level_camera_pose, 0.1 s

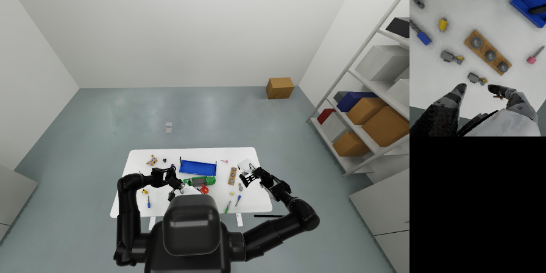R 265 971 486, -10 99 8, -42 -12 90, 27, tips -1 124 193, 0 171 211, -15 121 160, -37 126 155, -59 132 151. L -49 1044 323, 13 98 12, 71 -1 -70, 23, tips 6 107 200, 7 165 213, 18 115 159, 40 119 155, 62 123 151. Camera 1141, 1 77 63, 100 -2 0
R566743371490599508458488590027t500500500i500500500m500500500r500500500l500500500 L488761331513598512571499430023t500500500i500500500m500500500r500500500l500500500

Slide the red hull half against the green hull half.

R551745364488599499451495587024t500499500 L476757338513598513582497442035t500498500i500503500
